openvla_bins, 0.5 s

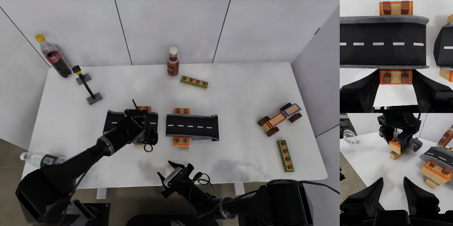R -15 211 790, -62 -37 69, 71 -65 29, 51. L -114 96 825, 1 22 97, 100 1 -1, 63. Camera 852, 0 -43 -90

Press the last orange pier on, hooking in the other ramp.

128 128 128 128 128 128 129 128 128 128 130 129 127 130
